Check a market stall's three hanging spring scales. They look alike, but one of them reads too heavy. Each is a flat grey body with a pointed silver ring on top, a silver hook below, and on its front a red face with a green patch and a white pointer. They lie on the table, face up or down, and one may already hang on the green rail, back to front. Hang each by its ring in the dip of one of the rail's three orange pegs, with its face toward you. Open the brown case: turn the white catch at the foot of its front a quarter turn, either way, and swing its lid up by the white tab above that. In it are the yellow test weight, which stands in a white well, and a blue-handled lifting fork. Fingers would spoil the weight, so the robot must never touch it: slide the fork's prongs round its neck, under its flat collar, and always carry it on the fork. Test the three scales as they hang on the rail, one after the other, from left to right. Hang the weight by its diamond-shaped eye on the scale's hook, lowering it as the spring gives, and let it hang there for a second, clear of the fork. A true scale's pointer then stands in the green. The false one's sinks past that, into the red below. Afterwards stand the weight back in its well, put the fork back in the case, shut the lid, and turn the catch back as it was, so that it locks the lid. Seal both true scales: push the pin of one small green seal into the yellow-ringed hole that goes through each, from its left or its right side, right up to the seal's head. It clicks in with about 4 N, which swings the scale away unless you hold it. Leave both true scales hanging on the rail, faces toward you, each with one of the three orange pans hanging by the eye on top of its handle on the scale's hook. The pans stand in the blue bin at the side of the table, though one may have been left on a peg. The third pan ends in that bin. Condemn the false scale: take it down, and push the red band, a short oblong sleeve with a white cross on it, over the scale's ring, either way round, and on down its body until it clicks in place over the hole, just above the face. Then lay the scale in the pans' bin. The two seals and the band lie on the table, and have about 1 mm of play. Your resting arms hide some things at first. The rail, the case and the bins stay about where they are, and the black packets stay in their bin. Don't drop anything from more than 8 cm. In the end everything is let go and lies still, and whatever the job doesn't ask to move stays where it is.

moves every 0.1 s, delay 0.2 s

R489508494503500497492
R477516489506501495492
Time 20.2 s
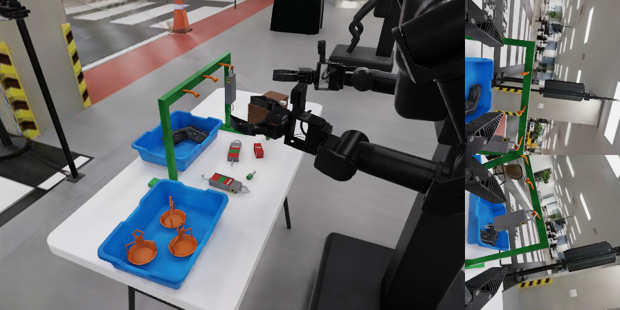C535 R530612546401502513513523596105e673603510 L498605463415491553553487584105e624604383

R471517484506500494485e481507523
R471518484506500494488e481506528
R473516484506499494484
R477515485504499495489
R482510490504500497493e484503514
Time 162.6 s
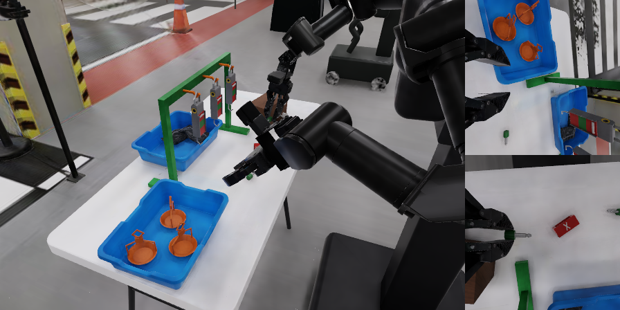C535 R536658547475597493413481545018e618555577 L498638426443571542556496583045e591585343

R486471503506498514490 L504492528505505504490
R490478501504499510490 L506495522504504502493
R490477500504499510490e511502502 L504494522504504503489
R486470503507498514490e514501502 L504492529505506504491
R492480500504499509490 L505494523504504502493
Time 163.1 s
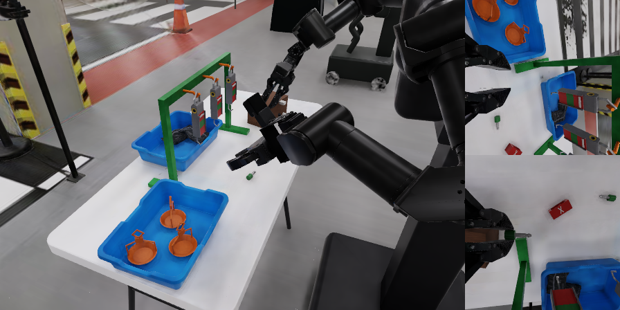C535 R529644549454589502419457540018e624552579 L499635438442564551563494578030e590587345

R493481499504499509490 L504494522503504503488
R487472503507498514490 L505491528505505505490
R492480500504498509490 L506494522504504502493
R493481500504499509490 L505495522504504502491
R487471504507499514490 L502491529505506504493
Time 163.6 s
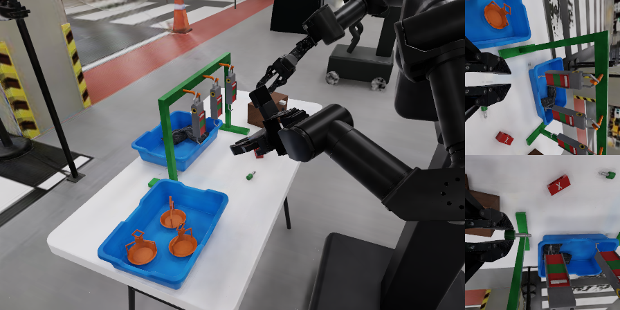C535 R524632550437577509428438533018e629552580 L501631450444556560569492572015e589589347

R492481500505499509490 L503496521504504502500
R493482500504499509490 L501495521503503503493
R488472502507498514490 L501493528504505504494
R493481501505498509490 L502494522504504502500
R493483500504499508490 L500495522504504502500
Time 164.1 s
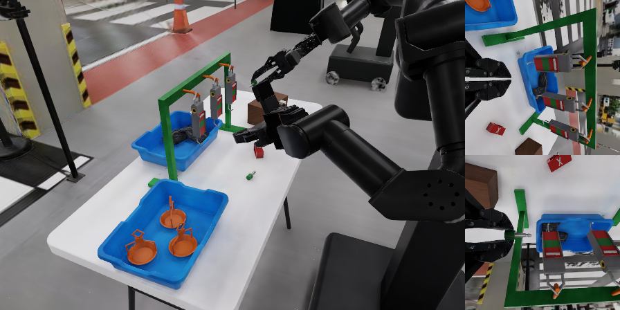C535 R517618552421559516445420523018e632551580 L502627463445548569575493565000e586592351

R487473503506499513490 L498493529505505504500
R492482501504499509490 L499495521503504503500
R490495502502499505490 L499496521503504502500
R481497503503499505490 L496493529505505503500
R474504505502499503490 L496492535506505504500
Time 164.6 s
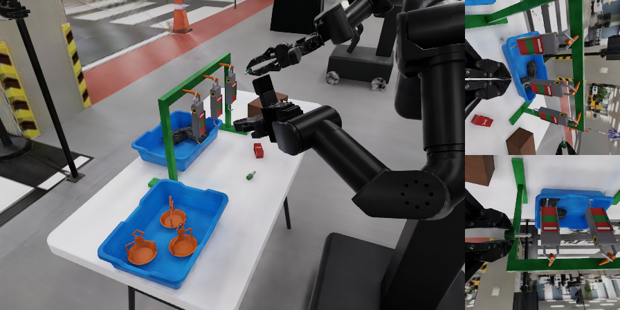C535 R513610553413545518457411516017e632552580 L501625474448541575580493559000e581596357

R471512505e482515494 L496492535505505505500
R482509506e489512496 L497492535505506504500
R495504502 L497491535505506504500
L496492534505506504500
L496492535506506504500
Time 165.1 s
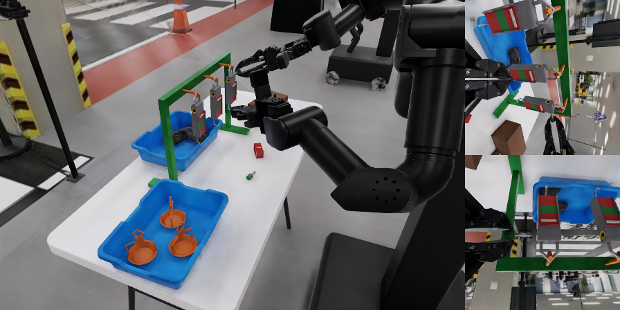C535 R503612555411543518459410514017e627556578 L498620491453529583586494550000e575601367

L495492534505506504500
L496493534505506504500
L497495520503503503500
L498497518502503502500
L498495521503504503500
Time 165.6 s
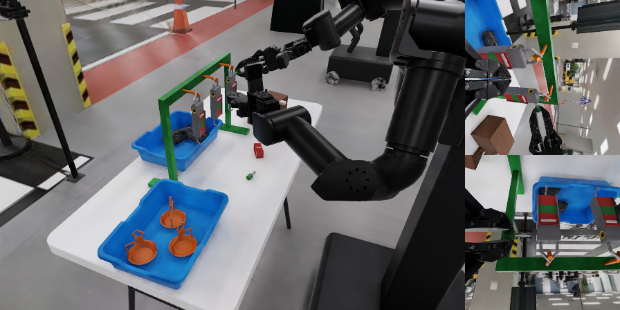C535 R503612555411543518459410514017e627556578 L496616507460518590591497542000e569604378

L498495522504503503500
L499499512
L500499510501502501500
L499497511
L499497511502502501500
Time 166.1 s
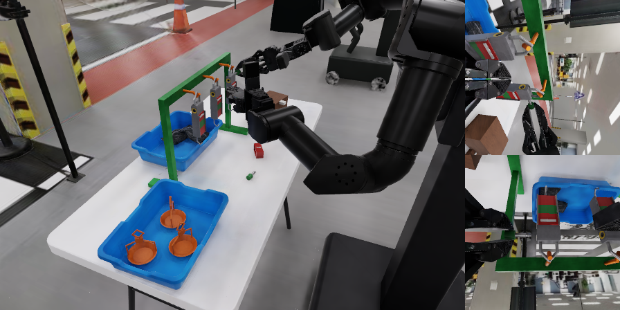C535 R503612555411543518460410514017e627556578 L495614514463513592593498538000e567605384

L499498509
L499500508501501501500
L500498508
L500499508501502501500
L500499508
